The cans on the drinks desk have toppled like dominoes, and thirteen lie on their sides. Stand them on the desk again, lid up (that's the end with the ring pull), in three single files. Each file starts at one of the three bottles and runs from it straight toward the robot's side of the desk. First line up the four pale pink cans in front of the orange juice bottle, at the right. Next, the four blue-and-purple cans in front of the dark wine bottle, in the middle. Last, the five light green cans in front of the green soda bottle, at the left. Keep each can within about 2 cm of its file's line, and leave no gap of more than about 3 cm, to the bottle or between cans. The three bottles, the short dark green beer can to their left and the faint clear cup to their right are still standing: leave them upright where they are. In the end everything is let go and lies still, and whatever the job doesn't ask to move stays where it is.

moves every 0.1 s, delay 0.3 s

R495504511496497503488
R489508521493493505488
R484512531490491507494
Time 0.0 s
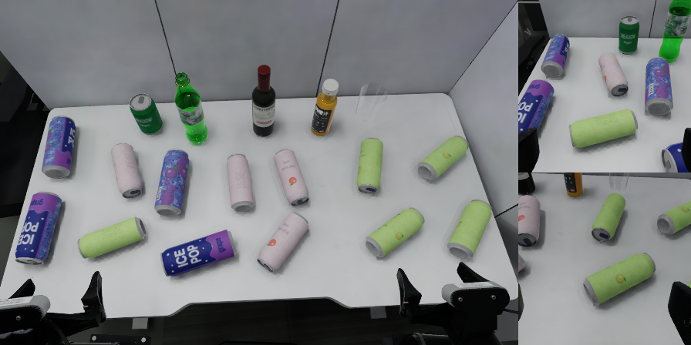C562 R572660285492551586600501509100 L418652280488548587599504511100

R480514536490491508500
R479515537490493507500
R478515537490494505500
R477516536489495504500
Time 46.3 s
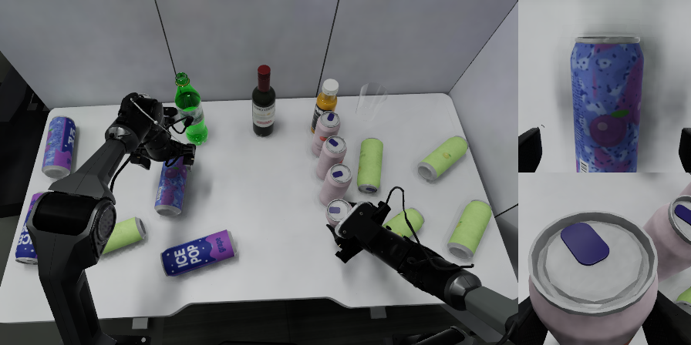C562 R542689321457563565569477568057 L443697356500600502600500494096

R496494514504504517490
R496493513504502512490
R497493511505501508490
R496494510505500506490
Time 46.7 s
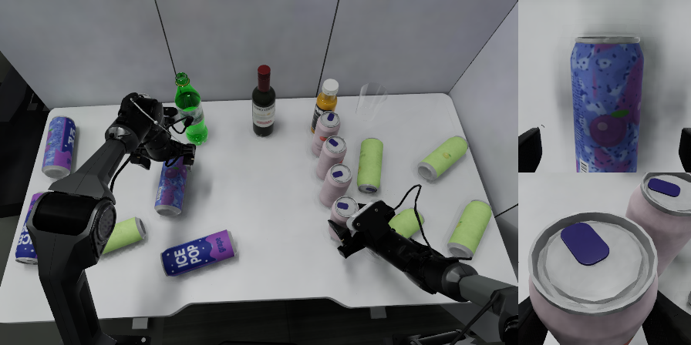C562 R544693324451555567579497561057 L443697356500600502600500494096

R496494510505500505490
R497494510506500504490
R497491510506500504490
R497488510506500504490
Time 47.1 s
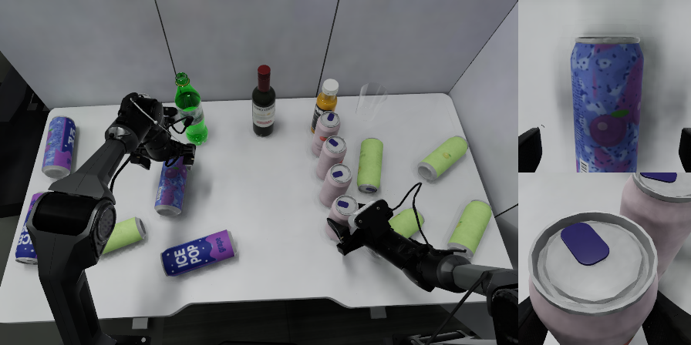C562 R543696325449555566580501560057 L443697356501600502600500494096

R497488508506501504490
R498488508505501503490
R497488508505500503490
R497488507505500503490
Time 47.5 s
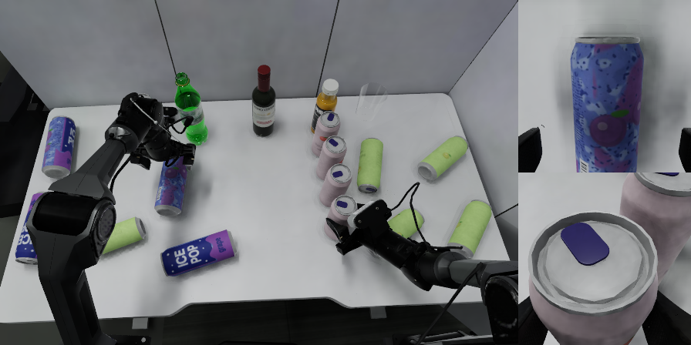C562 R543696326449554567580501560057 L443697356501600502600500494096

R497489507505500503490
R497490506505500503490
R498492505503500502490
R500496503
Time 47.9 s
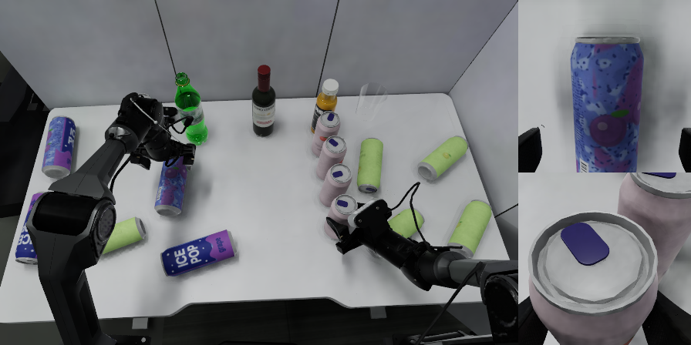C562 R543696326449553568580501560057 L443697356501600502600500494096

hold
hold
hold
hold
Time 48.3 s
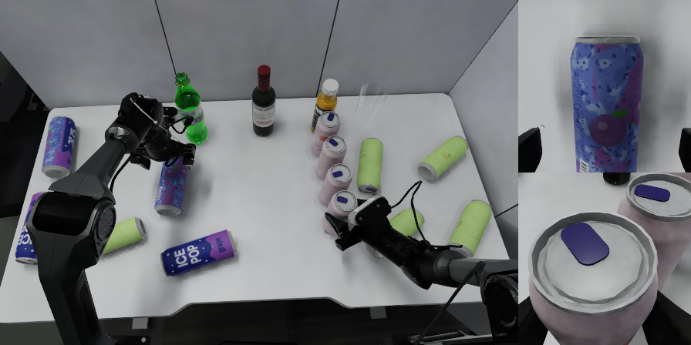C562 R543694328447549569580501560057 L443697356501600502600500494096

R500504499
R500508499
R500509498
R501509498
R502508498
R502509496498500499490
R502509496
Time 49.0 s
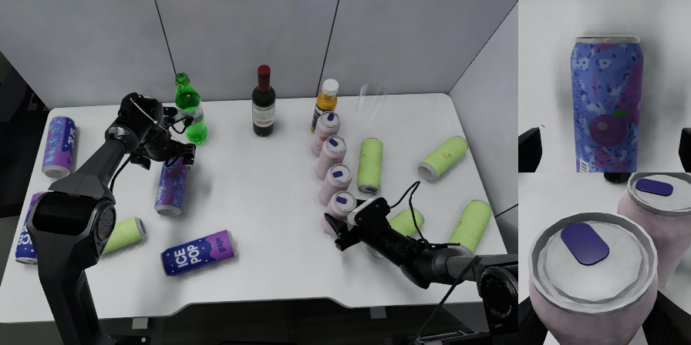C562 R542695328447549569580501561057 L443697356501600502600500494096

R501508496
R501507495498500499524
R501506495499500499524
R502505494498501499517 L500512500
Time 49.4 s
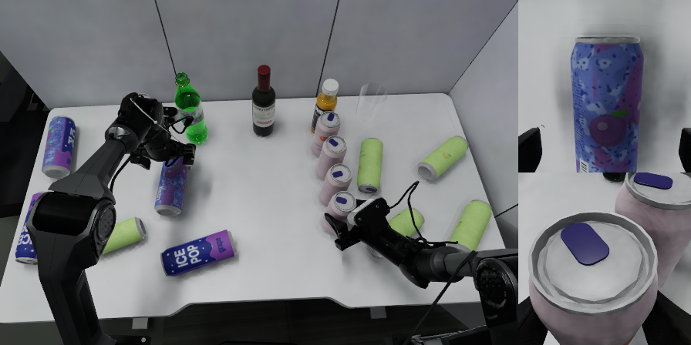C562 R543696328447549569580501560057 L443697356501600502600500494096

R504506492497501498500 L499523500499500500500
R505506489496501498500 L499533499
R506506487495500498500 L499540498497499500500
R507505485494500497500 L499538497497499501500
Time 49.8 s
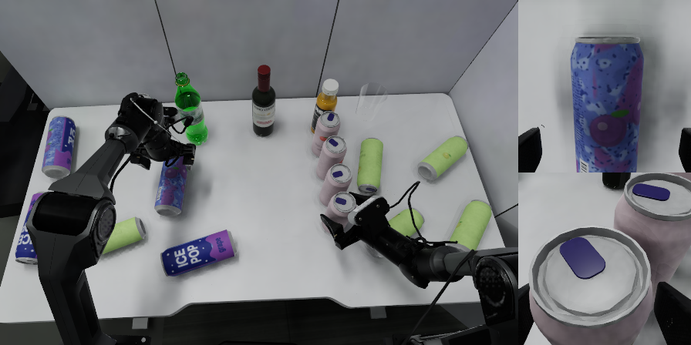C562 R542694329446546571580500560079 L443698356501600502600500494096

R508505483493500497500 L500533497
R509503480493501497500 L500526498
R510502479494501497500 L500522498
R511500478494502497500 L500519497498500500500
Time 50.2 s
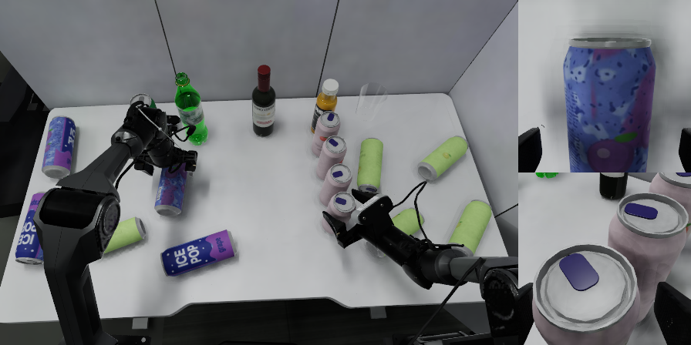C562 R543690329446544572580499560079 L442707356500600501600500494096

R512499478494502497500 L500518496
R511499479493505499500 L500515496498500500460
R509500479492507501500 L500512496498500500460
R508499480492510504500 L500510496498500500467
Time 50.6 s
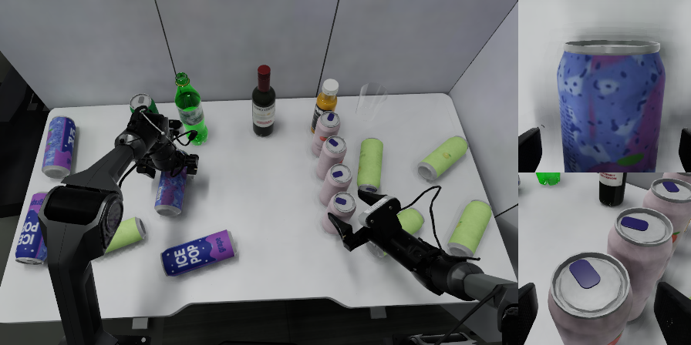C562 R545685326447542573580498560079 L442710356500600501600500494096

R507498481493511505500 L500509497498500500486
R508497485493511506500 L500502497498500500486
R510496488493513507500 L500496497498500500486
R513497494492514507500 L500484497
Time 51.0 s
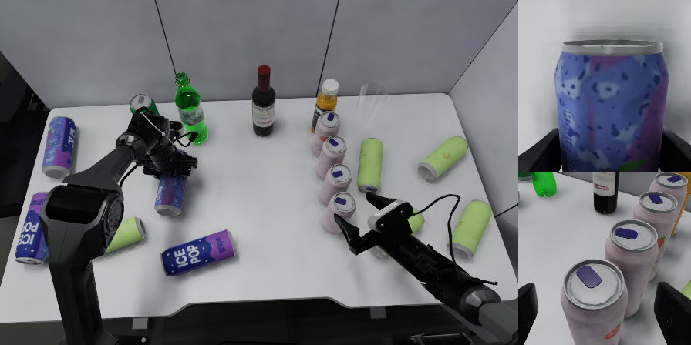C562 R547678322449540576584502555079 L442711356500600501600500494065

R516499498491515506500 L501473498500499500490
R519502505490515505500 L504464499504500498490
R521502509490515504500 L508455503511502496490
R522504513489515502500 L518454507519504493490
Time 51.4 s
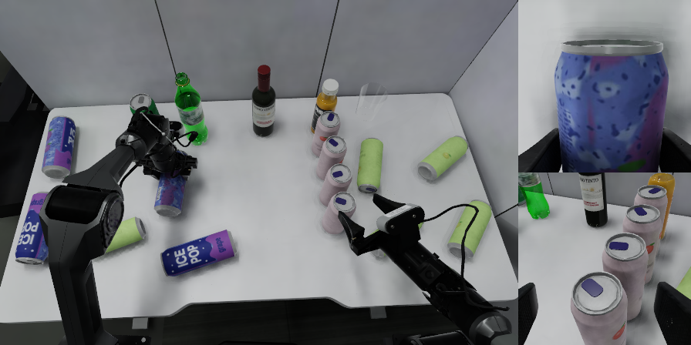C562 R549672320456537582590512543079 L442711355499600498600500494065

R522506514489515500500 L527459507523506491490
R523510515487515499500 L537465510526508490490
R523515515486514498500 L544467512527509489490
R522520515485512497500 L545467515528509489490
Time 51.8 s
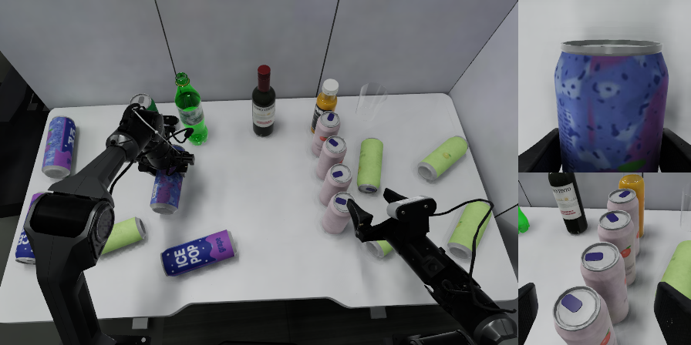C562 R554668324465538585593518531079 L443701354502600507600499492065

R522522514484512496500 L545465518529508489490
R522523514483512497500 L544464520530507489490
R522524514483512497500 L544463521530507488490
R521526513482511497500 L543462521531507488490
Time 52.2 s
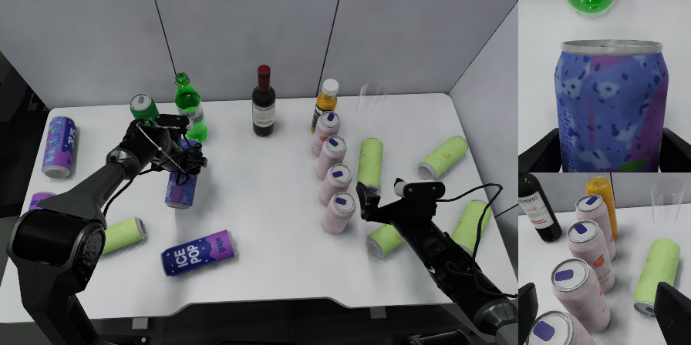C562 R560668332477547585597520515079 L456696356513594532598493481065

R521528512482510498500 L543460522532506488490
R520529511481509498500 L542458522532505488490
R519530510480507498500 L542456523533505488490
R516532509480506499500 L542454523534505488490
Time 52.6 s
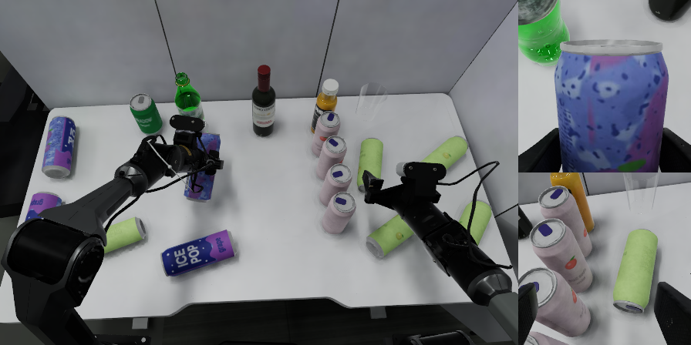C562 R565671338487557581598520502079 L467692360524582552595491471065

R512533508479504500500 L542454523534504487490
R509535507479504502500 L543457522534505487490
R507535506480503502500 L543459522533505488490
R505535505480502503500 L543461522533505488490
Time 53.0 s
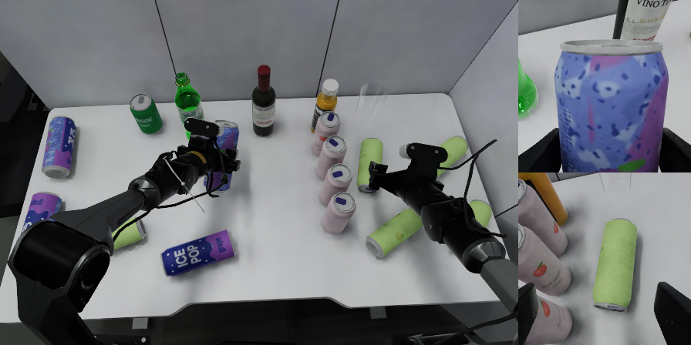C562 R570676345494568573598519491079 L479687364533563570592493463065

R503534505480502503500 L543461522534505487490
R500534505480501504500 L542461525535505486490
R499533504482501504500 L539459525535504486490
R498528499485500503500 L529457520529503487490
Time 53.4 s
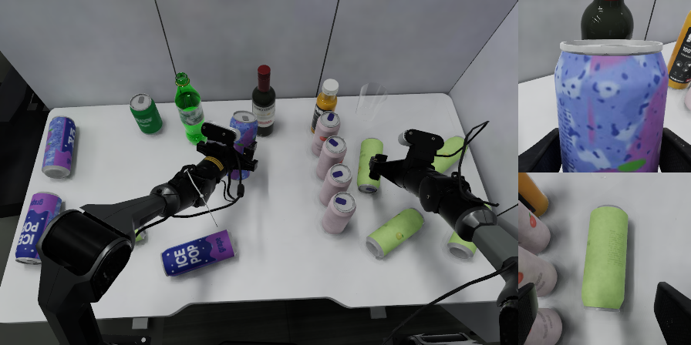C562 R572683350494578563597520484079 L490686369541542581590496456065

R497526497486499503500 L522460518526502488490
R496525497486499503500 L516462517523501488490
R496525497486499503500 L514464517522501488490
R496523494488499503500 L511464513519501489490
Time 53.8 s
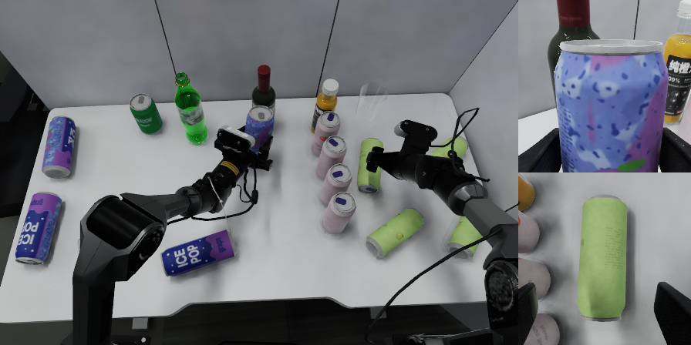C562 R572688354493583555596521481079 L498688375546524585588499453065

R496521492489499502500 L508463510516501490490
R496520492489498502500 L506463509514500491490
R495520493489498502500 L504463509513500492490
R495521493488498502500 L503464509513500492490
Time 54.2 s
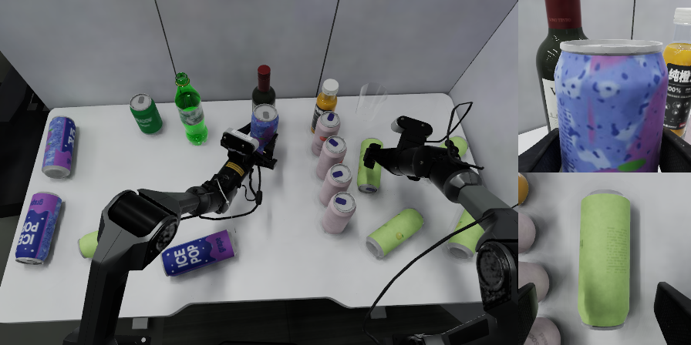C562 R572691357491587549595522479079 L501690378548513587587501451065

R495521492488499502500 L503465509513500492490
R495519491489499502500 L503464509513500492490
R496516489491499502500 L503462508512500492490
R496514488492499502500 L503462506511500492490
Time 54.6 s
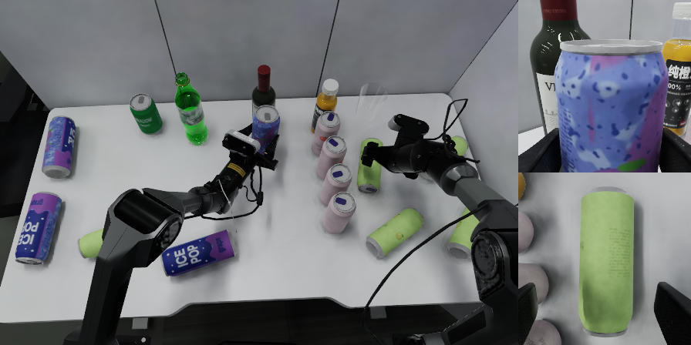C562 R571694359490588546595522479079 L502692379549512587587502451065

R497513488492499502500 L503462505511500492490
R497513488492499501500 L503462505511500492490
R497513487493499501500 L503462505511500492490
R498511489494499501500 L503462505511500492490
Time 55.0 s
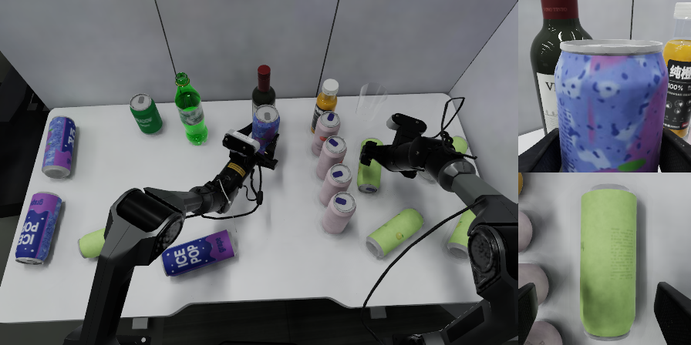C562 R571695359489589544595522479079 L502692380549511587587502451065

R498508492496499500500 L503464505510499493490
R499506494497499500500 L502471503508499495490
R500504496 L500480502505499497490
R500502497 L499488501503500498490
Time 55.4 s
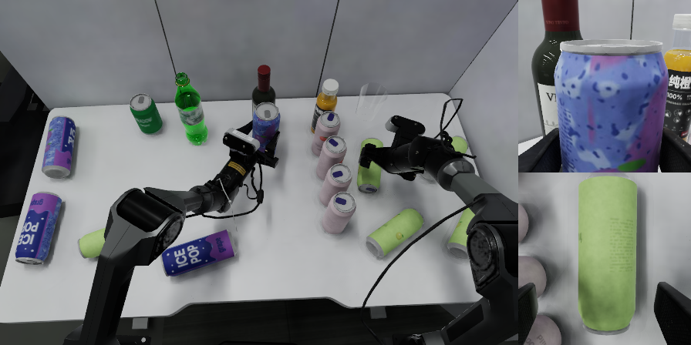C562 R570697357488591540595522478079 L503688381549505587587501451065

R500501499 L499495500
hold
hold
hold
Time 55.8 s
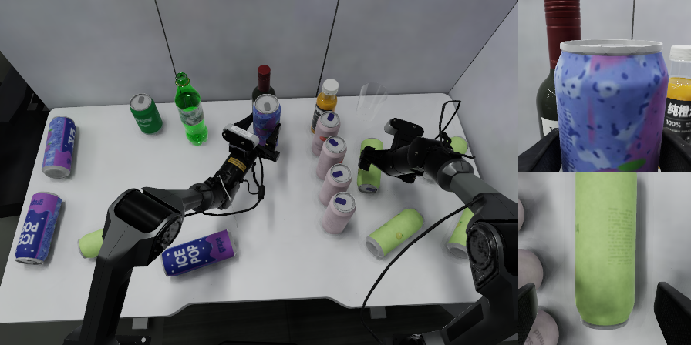C562 R570698356488592538595522478079 L503683381549499587587501451065

L499502498
L498502497
L497502496
L497503495
L497503495499500501490
L498504496
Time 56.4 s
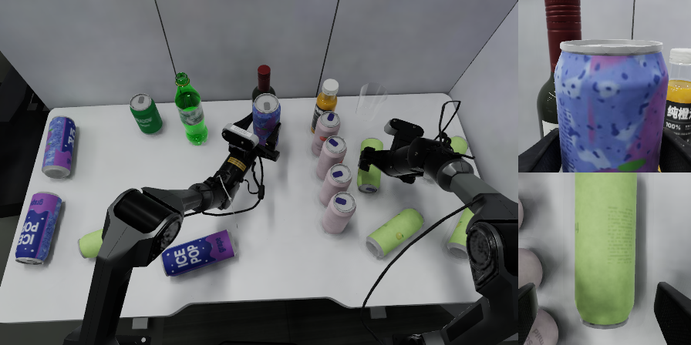C562 R570698356488592538595522478079 L503682381549499587587501451065

L498511497
L499518498
L499524498
L499531498
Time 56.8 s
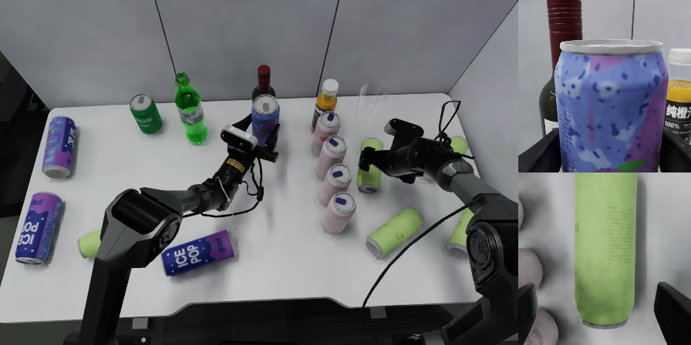C562 R570698356488592538595522478079 L502682380549499587587501451065

L499530498497500502490
L500526499497500502490
L500519499
L500516500
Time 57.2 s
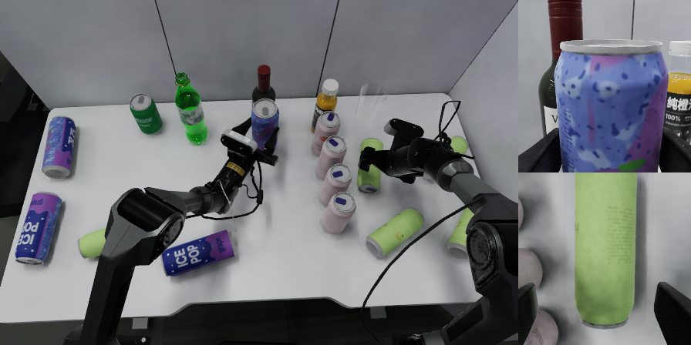C562 R570698356488592538595522478079 L502688380549499587587501451065

L500513500
L500512500
L500511500
L500511500
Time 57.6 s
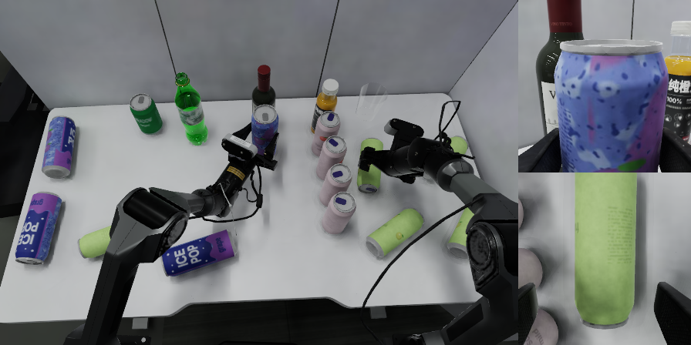C562 R570698356488592538595522478079 L502691379549501587587501451065

L499510500499500500524
L499510500499500501524
L498510496497500502517
L496526490492500505500
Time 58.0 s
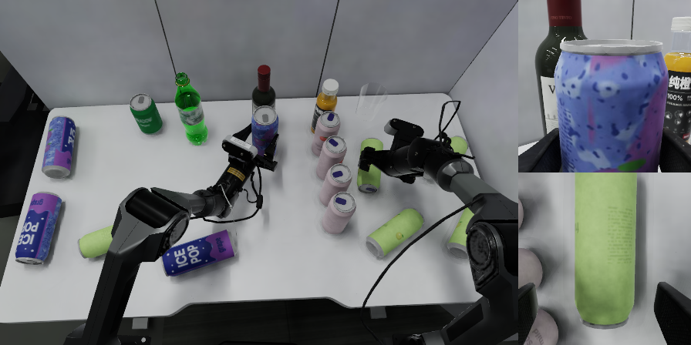C562 R570698356488592538595522478079 L502692380549499587587501451068

L492533484489500507500
L488535479487500508500
L485532474485503510500
L482529472484505511500
